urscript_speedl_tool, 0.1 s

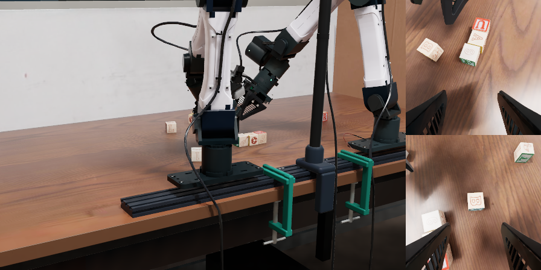R 103 330 1496, -63 77 -10, -23 -6 97, 61. L 62 340 1361, 40 75 53, 76 6 -65, 61. Camera 408, 0 26 97, 100 0 0

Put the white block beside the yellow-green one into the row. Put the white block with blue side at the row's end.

speedl(in_tool([0.045, 0.004, 0.056, 0.15, 0.00, -0.09]), a=5) # right
rq_move(88) # right
speedl(in_tool([-0.068, -0.015, -0.063, 0.42, 0.02, -0.47]), a=5) # left
rq_move(89) # left
